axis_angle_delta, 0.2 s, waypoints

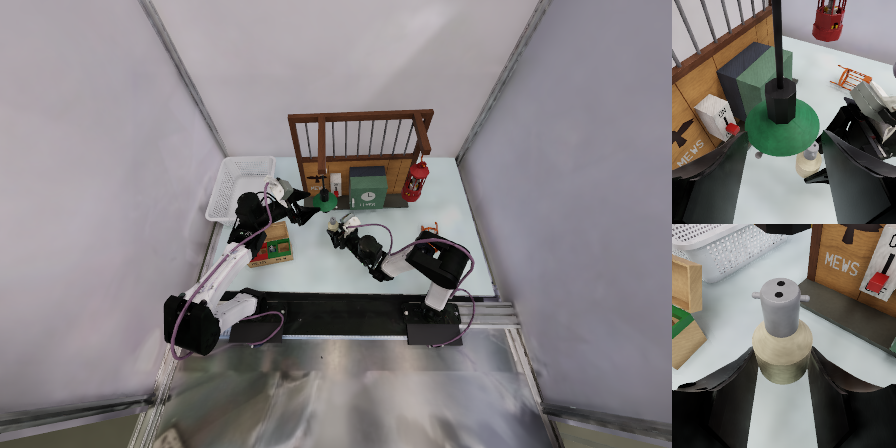R 282 39 139, 75 66 -2, 66 -75 0, 39. L 288 106 302, 51 -86 1, -86 -51 -1, 64. Camera -180 7 961, 50 2 -86, 1 -100 -2

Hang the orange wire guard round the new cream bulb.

right position: 0.1 0.1 0.2; rotation: 0.51 -0.86 -0.01 0.2; gripper: 0.0
left position: 0.0 0.1 0.1; rotation: 0.19 0.14 0.97 0.3; gripper: 6.5
